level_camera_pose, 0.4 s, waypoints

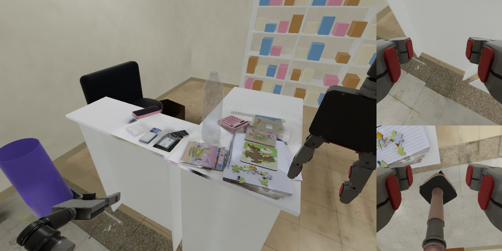R 355 401 323, -1 100 0, 77 1 -64, 106. L -399 773 542, 1 68 74, 100 2 -3, 104. Base. Head 0 34. Camera 547, 0 55 84, 100 -1 0
R589600331499600500577501436106 L400693386501568574600502497104 B500500500 E500500

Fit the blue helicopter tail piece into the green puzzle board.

R589600331499600500577501436105 L400693386501567574600502496106 B518492519
